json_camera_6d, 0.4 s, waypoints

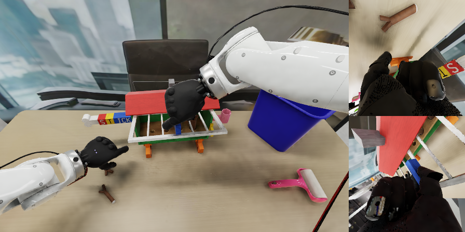R 5 18 471, 1 54 84, 100 -5 2, 10, tips -14 -142 199, -12 -155 192, -21 -125 110, -6 -125 109, 8 -117 98. L -210 152 594, 22 56 80, 40 -80 45, 36, tips -19 121 207, -7 165 201, -19 123 108, -9 124 94, 8 116 92. Camera 612, 0 -69 -72
{"right": {"position": [0.005, 0.018, 0.471], "rotation": [-0.053, -0.838, 0.542, 0.999, -0.048, 0.023], "gripper": 0.010, "thumb": [-0.014, -0.142, 0.199], "index": [-0.012, -0.155, 0.192], "middle": [-0.021, -0.125, 0.110], "ring": [-0.006, -0.125, 0.109], "little": [0.008, -0.117, 0.098]}, "left": {"position": [-0.210, 0.152, 0.594], "rotation": [-0.887, -0.222, 0.405, 0.404, -0.799, 0.446], "gripper": 0.036, "thumb": [-0.019, 0.121, 0.207], "index": [-0.007, 0.165, 0.201], "middle": [-0.019, 0.123, 0.108], "ring": [-0.009, 0.124, 0.094], "little": [0.008, 0.116, 0.092]}}

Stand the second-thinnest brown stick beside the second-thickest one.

{"right": {"position": [0.005, 0.018, 0.471], "rotation": [-0.052, -0.839, 0.541, 0.999, -0.048, 0.022], "gripper": 0.000, "thumb": [-0.015, -0.142, 0.199], "index": [-0.013, -0.155, 0.193], "middle": [-0.021, -0.125, 0.110], "ring": [-0.006, -0.125, 0.109], "little": [0.008, -0.117, 0.098]}, "left": {"position": [-0.265, 0.179, 0.606], "rotation": [-0.741, -0.584, 0.331, 0.660, -0.544, 0.517], "gripper": 0.039, "thumb": [-0.019, 0.121, 0.207], "index": [-0.007, 0.165, 0.200], "middle": [-0.019, 0.123, 0.108], "ring": [-0.009, 0.124, 0.094], "little": [0.008, 0.116, 0.092]}}
